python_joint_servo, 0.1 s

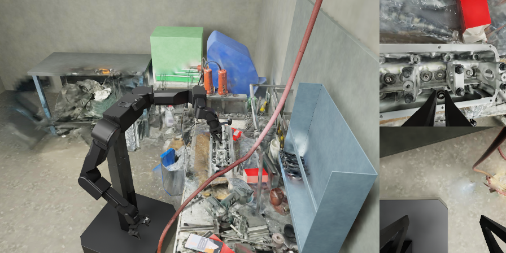R joints 23 8 -3 -79 -7 4 30, 313 -271 -328, 44 0 -90, 0 -100 0, 99. L joints 88 -27 -80 95 101 83 -56, 657 128 201, 42 -6 -90, 26 -95 19, 11. Torso joints 12. Base. Camera 982 -1189 1214, -30 77 -56, 93 36 0
right.servo_j([0.395, 0.144, -0.046, -1.375, -0.130, 0.070, 0.532])
right.gripper.move(0.099)
left.servo_j([1.544, -0.470, -1.393, 1.664, 1.764, 1.457, -0.986])
left.gripper.move(0.011)
torso.move(0.012)
base.move(0.000, 0.000, 0.000)

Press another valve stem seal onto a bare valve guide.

left.servo_j([1.499, -0.462, -1.368, 1.655, 1.746, 1.459, -0.943])
left.gripper.move(0.006)
